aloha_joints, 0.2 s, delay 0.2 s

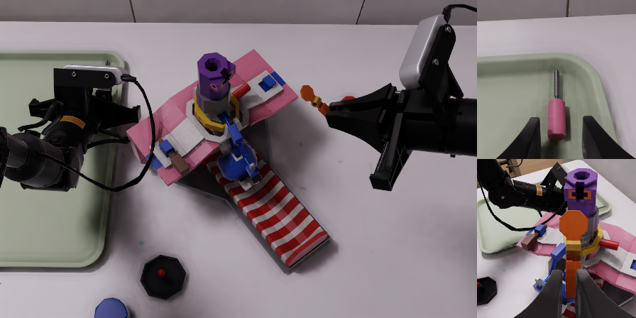R joints 3 86 -51 76 57 -106, 317 -106 255, 32 85 -41, 92 -38 -9, 8. L joints -10 130 -53 -6 -44 1, 492 236 27, 87 -7 -49, -7 -100 1, 24. Camera -28 -8 864, 43 2 -90, 2 -100 -1
[-0.167, 2.273, -0.920, -0.104, -0.775, 0.018, 0.24, 0.056, 1.501, -0.894, 1.329, 0.995, -1.850, 0.08]

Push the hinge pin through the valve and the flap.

[-0.154, 2.310, -0.974, -0.088, -0.757, 0.004, 0.24, 0.056, 1.501, -0.894, 1.329, 0.995, -1.850, 0.00]
